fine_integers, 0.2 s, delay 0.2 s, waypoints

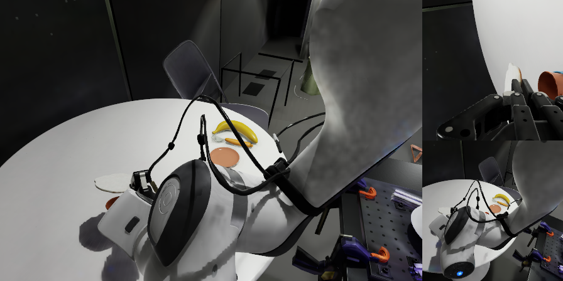R 657 176 138, 71 -61 -36, -15 38 -91, 7. Camera 390 455 533, 27 -75 -60, -94 -33 0
65750,17644,13804,-7277,20884,-13059,731

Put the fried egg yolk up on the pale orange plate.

63832,11905,17181,-12692,22350,-16035,0
